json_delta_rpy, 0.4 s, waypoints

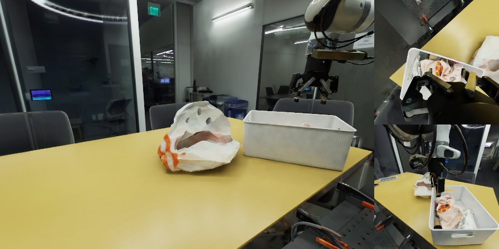R 390 -147 240, 3 7 -100, 57 82 7, 85. Camera 2 560 341, 86 -45 -25, -46 -89 -1

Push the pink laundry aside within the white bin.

{"arm": {"position": {"x": 28.0, "y": -34.6, "z": -41.6}, "rotation": {"roll": 0.8, "pitch": -1.6, "yaw": -14.9}}}
